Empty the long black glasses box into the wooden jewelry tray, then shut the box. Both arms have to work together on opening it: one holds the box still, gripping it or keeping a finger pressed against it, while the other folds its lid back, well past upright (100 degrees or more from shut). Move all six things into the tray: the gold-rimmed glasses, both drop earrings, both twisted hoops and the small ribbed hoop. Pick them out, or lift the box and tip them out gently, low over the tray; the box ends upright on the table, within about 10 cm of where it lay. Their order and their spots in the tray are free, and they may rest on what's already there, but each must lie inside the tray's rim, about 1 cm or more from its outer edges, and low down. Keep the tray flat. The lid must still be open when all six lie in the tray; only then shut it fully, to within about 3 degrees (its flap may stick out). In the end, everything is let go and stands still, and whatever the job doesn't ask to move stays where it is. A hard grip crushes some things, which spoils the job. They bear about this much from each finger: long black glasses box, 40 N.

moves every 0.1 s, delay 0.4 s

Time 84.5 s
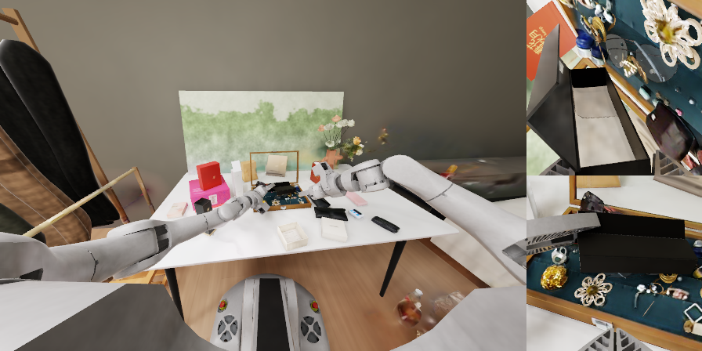C527 R546602404466565568590501543000e615570283 L515618448550518585438575521052e426564312 E500527

L497498502487496490500
L495498502483495487500
L497494501483495486500
L497495501482494486500
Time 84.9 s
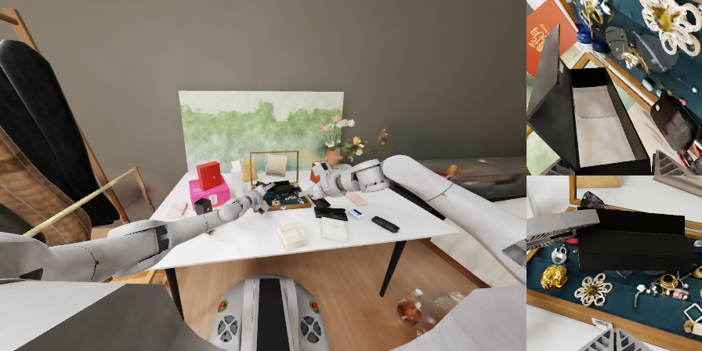C527 R546602404466565568590501543000e615570283 L514616449549517585437575521052e426564312 E500527

L496496498482494485500
L496495496483494485500
L494499492483494485500
L493500489483493485500
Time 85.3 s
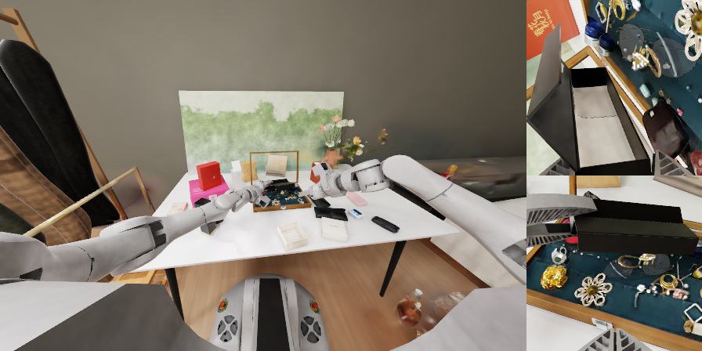C527 R546602404466565568590501543000e615570283 L512614450547528584451587499052e423562311 E500527

L491501487483493485500
L491501487483493485500
L491502488484493485500
L492502489485493486500
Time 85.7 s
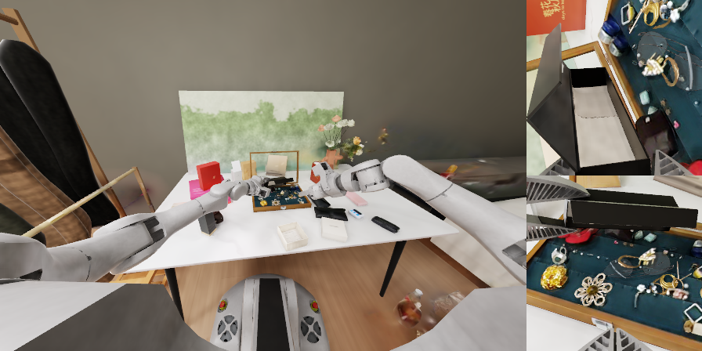C527 R546602404466565568590501543000e615570283 L510611450547536581469592477052e420561311 E500527

L495504491489495491500
L498503494492497494500
L500503496496499497500
L500502497
